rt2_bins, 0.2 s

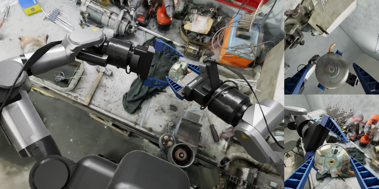R 423 6 358, 36 83 -42, 88 -46 -16, 79. L 428 21 352, 14 -99 -8, 72 4 69, 100. Camera 141 10 996, 25 11 -96, 40 -92 0

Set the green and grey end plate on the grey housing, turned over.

0 128 128 128 128 128 128 158 128 126 129 128 128 128 0
